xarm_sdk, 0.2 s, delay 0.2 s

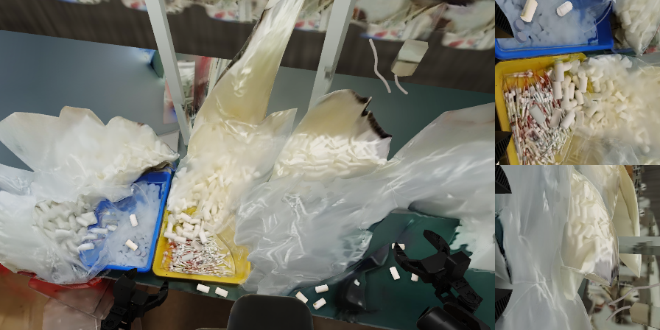R 374 -429 225, 88 35 -32, 37 -93 2, 94. L 270 328 116, 79 -23 -56, -29 -96 -2, 94. Camera 22 35 1252, 49 1 -87, 2 -100 0
right.set_servo_cartesian([373.5, -429.4, 225.0, 176.4, -71.4, 25.4])
right.set_gripper_position(850)
left.set_servo_cartesian([269.9, 327.6, 116.5, -178.3, -55.6, -18.6])
left.set_gripper_position(850)

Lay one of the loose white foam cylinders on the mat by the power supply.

right.set_servo_cartesian([345.5, -360.6, 136.4, 169.3, -58.4, 34.0])
